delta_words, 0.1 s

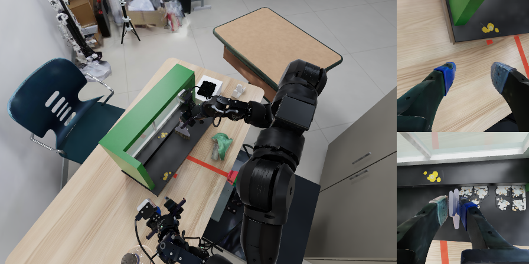R -66 737 489, -63 74 25, 53 17 83, 10. L -123 767 159, -27 67 70, 69 -37 62, 40. Camera 902, 0 87 50, 100 0 0

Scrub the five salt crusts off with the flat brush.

R right 18 away 29 cw 1 close 10 L right 0 open 1
